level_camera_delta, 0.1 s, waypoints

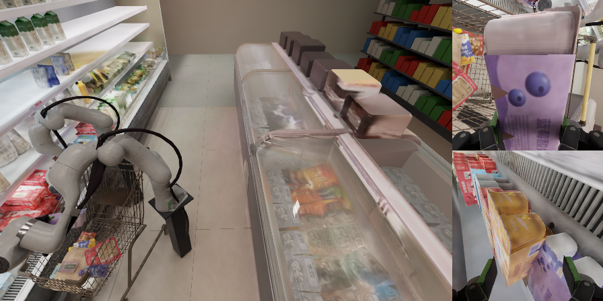R -1283 1312 1300, -33 46 82, 13 89 -45, 87. L -834 940 608, -24 55 80, -7 -83 55, 66. Camera 1426, 0 62 78, 100 0 0

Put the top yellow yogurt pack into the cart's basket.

R503519504525503504501 L500500500499500500490
